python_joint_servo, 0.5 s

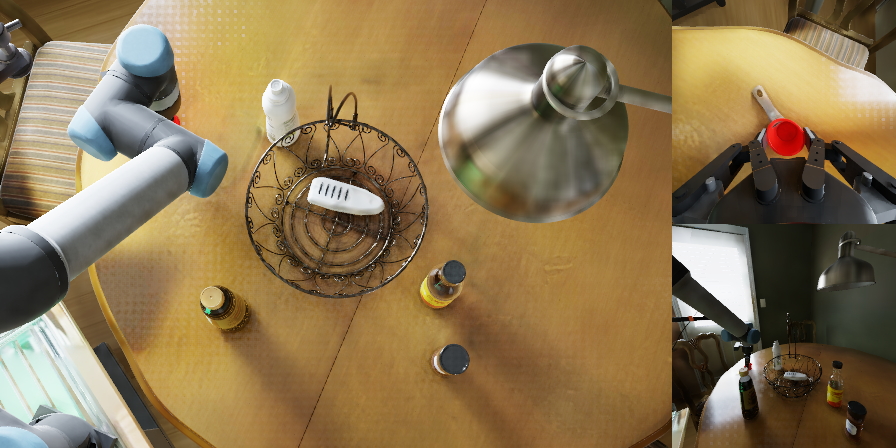R joints -186 -61 106 -131 -85 -134, 580 92 35, -6 10 -99, 80 60 1, 54. Camera 255 -371 1282, 22 9 -97, 39 -92 0
arm.servo_j([-3.254, -1.066, 1.845, -2.279, -1.480, -2.334])
arm.gripper.move(0.054)

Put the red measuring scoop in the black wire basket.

arm.servo_j([-3.255, -1.096, 1.842, -2.240, -1.484, -2.336])
arm.gripper.move(0.014)
